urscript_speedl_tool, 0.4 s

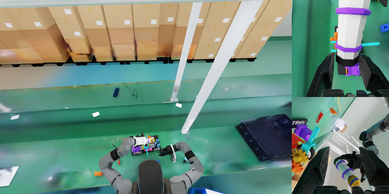R 93 947 274, -95 18 -25, 1 -80 -61, 48. L -37 895 347, 50 79 35, 9 35 -93, 36. Camera 1129, -1 75 66, 100 1 0

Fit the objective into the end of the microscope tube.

speedl(in_tool([-0.048, 0.012, -0.039, 0.32, 0.29, -0.57]), a=5) # right
rq_move(105) # right
speedl(in_tool([0.000, 0.000, 0.000, 0.00, 0.00, 0.00]), a=5) # left
rq_move(255) # left
